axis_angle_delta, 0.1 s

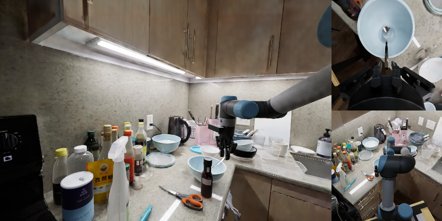R 609 -106 117, 0 0 -100, 98 -21 0, 32. Camera 161 476 405, 88 -46 -10, -46 -89 3

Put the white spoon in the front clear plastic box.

position: -0.1 0.0 -1.1; rotation: 0.30 0.95 0.03 0.3; gripper: 2.8
